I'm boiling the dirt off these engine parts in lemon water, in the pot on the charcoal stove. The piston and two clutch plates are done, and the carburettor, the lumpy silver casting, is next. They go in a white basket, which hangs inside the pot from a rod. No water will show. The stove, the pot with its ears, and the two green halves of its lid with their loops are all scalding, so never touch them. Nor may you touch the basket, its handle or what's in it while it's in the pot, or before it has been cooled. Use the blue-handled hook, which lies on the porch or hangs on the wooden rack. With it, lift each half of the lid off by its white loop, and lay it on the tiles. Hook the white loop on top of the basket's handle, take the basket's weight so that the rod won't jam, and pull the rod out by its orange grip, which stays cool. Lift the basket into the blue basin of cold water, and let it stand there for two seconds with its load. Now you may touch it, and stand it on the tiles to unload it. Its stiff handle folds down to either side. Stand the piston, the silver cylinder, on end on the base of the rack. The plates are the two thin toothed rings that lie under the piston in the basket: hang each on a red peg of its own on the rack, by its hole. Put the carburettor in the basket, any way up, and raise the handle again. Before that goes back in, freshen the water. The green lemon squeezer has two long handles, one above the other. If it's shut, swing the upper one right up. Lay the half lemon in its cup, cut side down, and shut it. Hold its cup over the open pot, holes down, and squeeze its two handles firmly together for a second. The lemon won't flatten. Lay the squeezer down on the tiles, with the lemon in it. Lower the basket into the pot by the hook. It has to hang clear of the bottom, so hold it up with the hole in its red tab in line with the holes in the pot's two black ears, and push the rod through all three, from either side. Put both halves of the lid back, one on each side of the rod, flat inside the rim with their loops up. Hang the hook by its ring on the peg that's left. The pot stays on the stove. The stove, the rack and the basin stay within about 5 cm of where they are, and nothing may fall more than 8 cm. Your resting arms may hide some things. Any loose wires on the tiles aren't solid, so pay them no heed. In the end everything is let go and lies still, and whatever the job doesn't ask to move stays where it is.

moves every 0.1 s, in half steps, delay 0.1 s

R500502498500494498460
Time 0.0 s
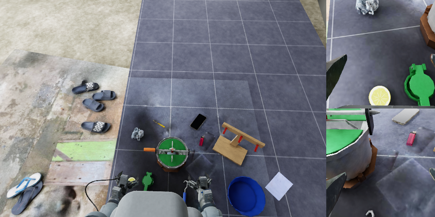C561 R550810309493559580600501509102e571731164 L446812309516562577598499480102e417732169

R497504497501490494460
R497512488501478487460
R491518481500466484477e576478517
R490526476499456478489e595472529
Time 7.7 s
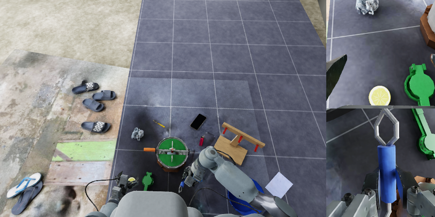C561 R528803294459588475418478554020e619729248 L446812309516562577598499480102e417732169

R494388586478530528490
R492398595477528534490e502474543
R491406599474526539490e497478548
R492440605470526536490
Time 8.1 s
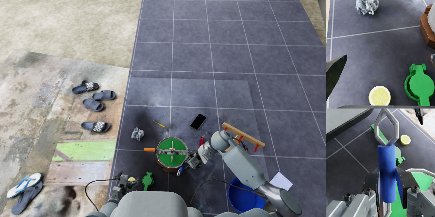C561 R524780309435570470437472572020e620724257 L446812309516562577598499480102e417732169

R483464609466524537490
R470496608461526534490
R470520614457530525490
R466536599457528517490
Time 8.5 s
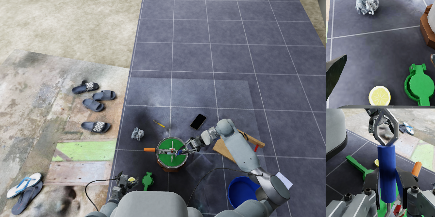C561 R518773329415542469458479588020e613725270 L446812309516562577598499480102e417732169

R470540589461526509490e445508569
R480530562472518505490
R489522540484512502490
R496510519492506502490
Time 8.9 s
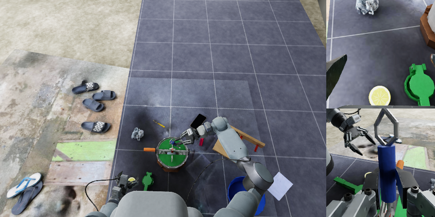C561 R511778343408528474472498596020e603727282 L446812309516562577598499480102e417732169

R500504508e499492506
hold
hold
hold
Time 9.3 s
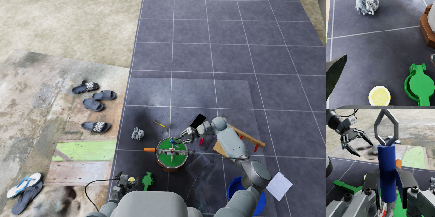C561 R511779345407527474474501596020e602727284 L446812309516562577598499480102e417732169

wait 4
R498506500
R498514500
R495528503
R491538506500500502490e480502519
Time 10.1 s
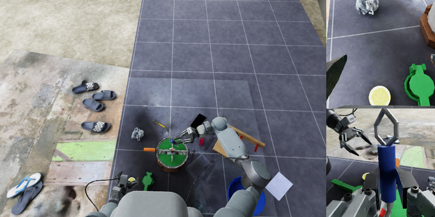C561 R511781346407527475474500597020e601727284 L446812309516562577598499480102e417732169

R480534513e474498527
R474524521
R467502524
R468494522
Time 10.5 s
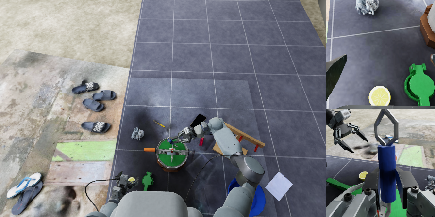C561 R507786349407526475474499597020e596727289 L446812309516562577598499480102e417732169

R479480515
R487470507e511474512
R495460505e519466510
R499460502
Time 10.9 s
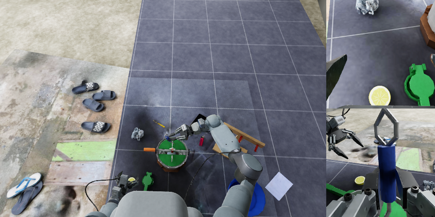C561 R503781352407526476475500597020e595725292 L446812309516562577598499480102e417732169

R497450513
R497442521
R497434523
R497428521
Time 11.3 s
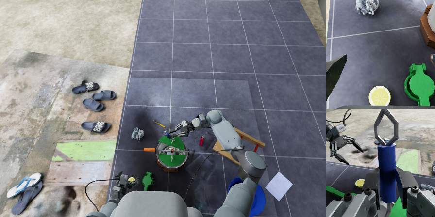C561 R503772355407527475475500597020e597719293 L446812309516562577598499480102e417732169

R497444515e511464512
R498460509e509468510
R500488500
R500496498
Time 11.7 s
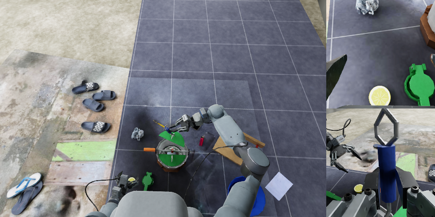C561 R503763358407527476475499597020e599714295 L446812309516562577598499480102e417732169

R498498499
R498498499
hold
hold
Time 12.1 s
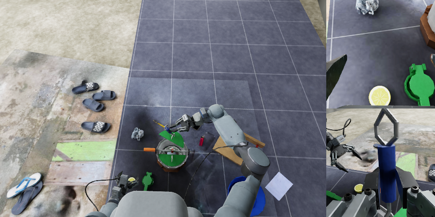C561 R504763358407527476474500597020e599714295 L446812309516562577598499480102e417732169

hold
hold
hold
hold
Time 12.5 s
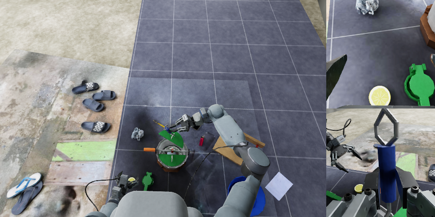C561 R503763358407527475474500597020e599714295 L446812309516562577598499480102e417732169

hold
hold
hold
hold
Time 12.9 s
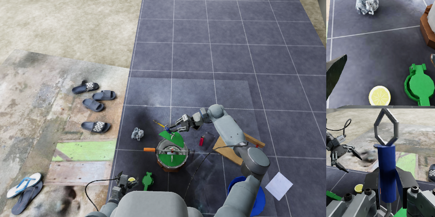C561 R503763358407527475474500597020e599714295 L446812309516562577598499480102e417732169

hold
hold
hold
R511498504500504502490
R522496507500508502490
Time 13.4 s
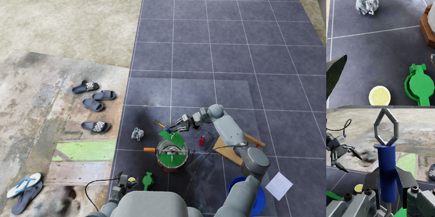C561 R503762358407526475474500597020e600714295 L446812309516562577598499480102e417732169

R557496515500518502490
R580496518500526502490
R603504517500534500490
R608510511500536502490
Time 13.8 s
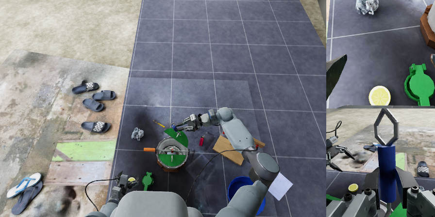C561 R515761361404525489489499599020e608712287 L446812309516562577598499480102e417732169

R607524499500536502490
R605534491500536502490
R597548477500536502490
R591558470501536504490
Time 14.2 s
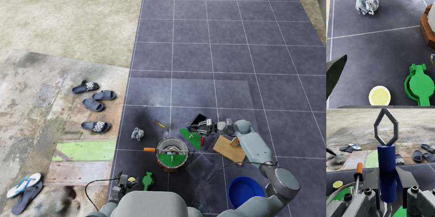C561 R537766362404524516516498599020e620710270 L446812309516562577598499480102e417732169

R580570458499534502490
R574576456499532502490
R568580449499530502490
R567588445499530502490
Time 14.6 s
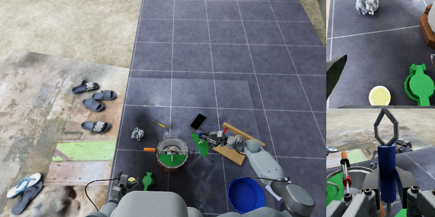C561 R553778357410521539539498592020e627709255 L446812309516562577598499480102e417732169

R567590445498530500490e508514440
R565590445498532500490e503522444
R554566458499526502490
R543550467499518502490
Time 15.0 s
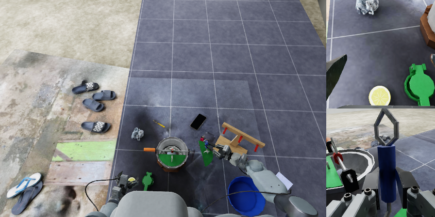C561 R566795347420520557558499581020e629711245 L446812309516562577598499480102e417732169

R540542478502516500490
R537546475500516500490
R534548471498516500490e489536455
R537544475500516500490
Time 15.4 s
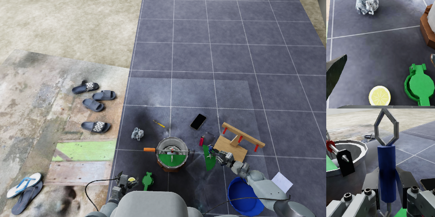C561 R573803343427519566567500574020e628715240 L446812309516562577598499480102e417732169

R540542478500518500490
R541544476500516500490
R544556471500518500490e462564437
R552568469502522500490
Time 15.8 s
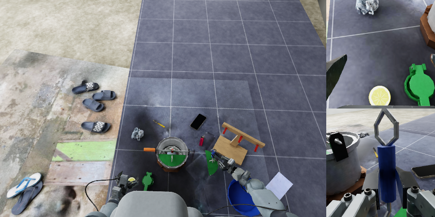C561 R579812338434519573574500567020e624724230 L446812309516562577598499480102e417732169

R543570475500520502490
R531564484500512500490
R522550497
R518544500
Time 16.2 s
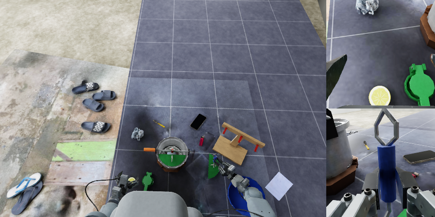C561 R584825334441518579580501560020e614737223 L446812309516562577598499480102e417732169

R513534503
R511530504
R510522500
R510514500
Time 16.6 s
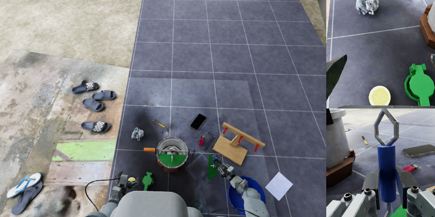C561 R585832334442518579581501559020e607745224 L446812309516562577598499480102e417732169

R507506494
R502502491
R498502476e482510469
R495504464e480510458
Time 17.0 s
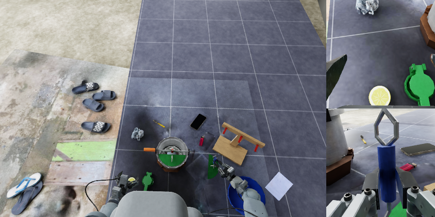C561 R585832333442518579581500559020e605747223 L446812309516562577598499480102e417732169

R497502462
R497502462
R495500470
R499500480e481510474
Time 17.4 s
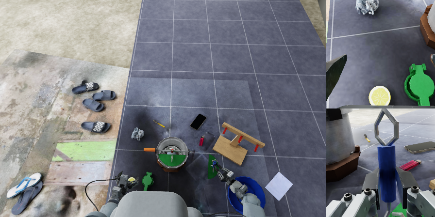C561 R584833327442518580581501559020e602748217 L446812309516562577598499480102e417732169

R502500489e479512482
R505498497
R503502497
R503502497
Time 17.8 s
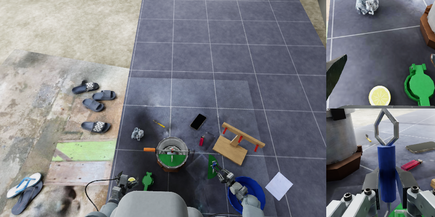C561 R583832325442518580581500559020e600749214 L446812309516562577598499480102e417732169

R503502497
R503504495
R503502495
R503502497
R503504497
R503504497
R503502497
R503502497
R503502497
R503494495
R503484495
R502460493
R501440494500498498490e506476447
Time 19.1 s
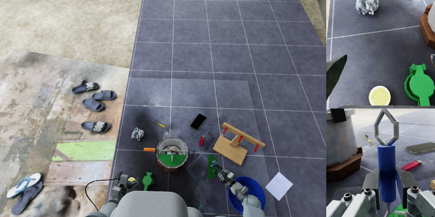C561 R584830325443518580581501558020e601747212 L446812309516562577598499480102e417732169

R496412493500488498490e513468450
R497390497502482500490
R488374501504468499490
R471370499504458501490
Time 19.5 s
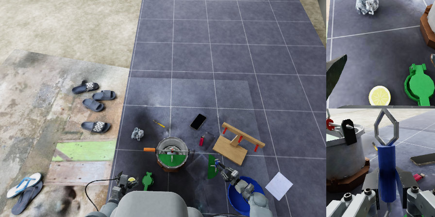C561 R583812324435519574575501566020e606740205 L446812309516562577598499480102e417732169

R444382499504450501490e544466537
R422396500504444501490e536480557
R394418503503444503490
R377440503502444501490
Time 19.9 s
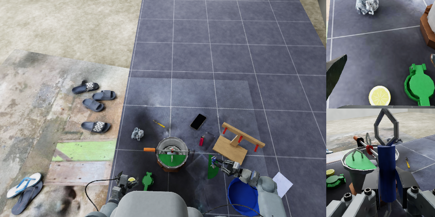C561 R570790323413516546547501588020e615734213 L446812309516562577598499480102e417732169

R361464496500444502490
R360468501501448504490e498516603
R358476499501450504490e489516610
R359484495500450502490
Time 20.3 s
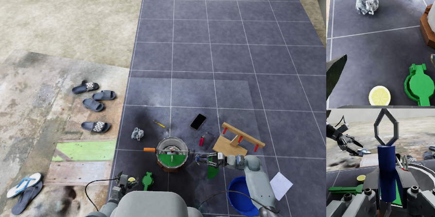C561 R543782322401513511511501599020e615737232 L446812309516562577598499480102e417732169

R370486498500454502490
R387490498500460500490e489478626
R426498499500472498490
R452504497500482498490
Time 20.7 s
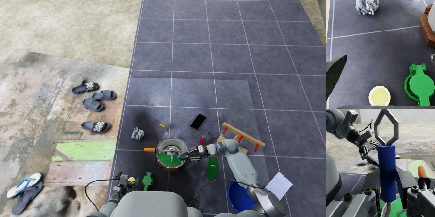C561 R518778321402511481481500598020e612737254 L446812309516562577598499480102e417732169

R483508498500492498490
R496504499
R502506500
R504504501
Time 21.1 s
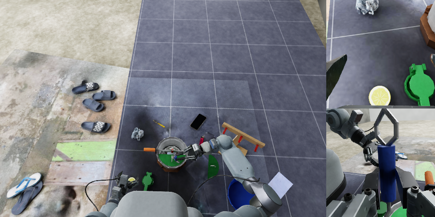C561 R514778321404512475475501597020e610736260 L446812309516562577598499480102e417732169

R504504501
R504504499
R504506499
R504506499
R502506500
R502504500
R502504500
R502504500
R502504500
R502512500
R502518501500502500490
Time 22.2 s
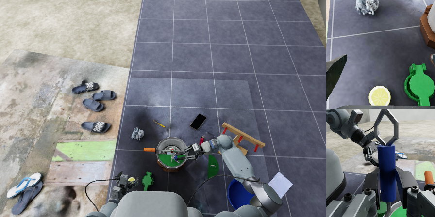C561 R514778321404512475475501597020e610735261 L446812309516562577598499480102e417732169

R497530505
R492540508500504500490e496496517
R480536513e494492526
R474524521
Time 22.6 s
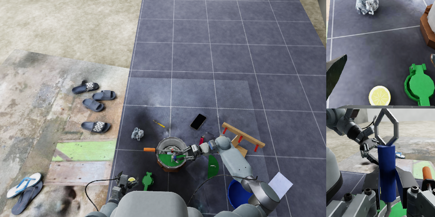C561 R512784322403511477477500597020e609736263 L446812309516562577598499480102e417732169

R469506524
R469496524
R481482517e507480519
R488470509e518470514
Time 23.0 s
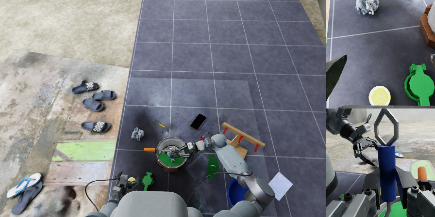C561 R507784327403511478478500597020e606736267 L446812309516562577598499480102e417732169

R497464497
R498458490
R498450482
R498442476
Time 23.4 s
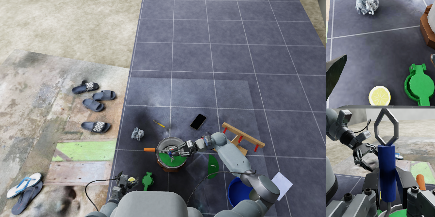C561 R506777326403512478478501597020e610731268 L446812309516562577598499480102e417732169

R496434474e539458480
R496430474e537454483
R497448480
R497464486
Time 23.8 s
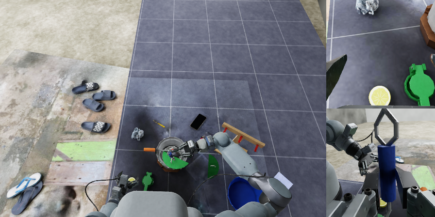C561 R506765322403512478478501598020e617724265 L446812309516562577598499480102e417732169

R497484495
R500492500
R500496502
R500496502
